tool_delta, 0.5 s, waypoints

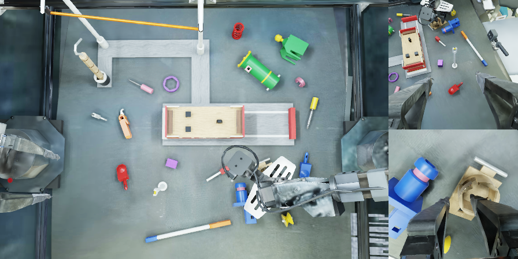R 167 826 -76, 1 100 -1, 61 0 79, 26. L -262 537 -36, 80 58 -17, -21 0 -98, 58. Camera 857, -2 100 8, 100 2 0

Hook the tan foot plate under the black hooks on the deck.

R500501506499499500499 L500500500
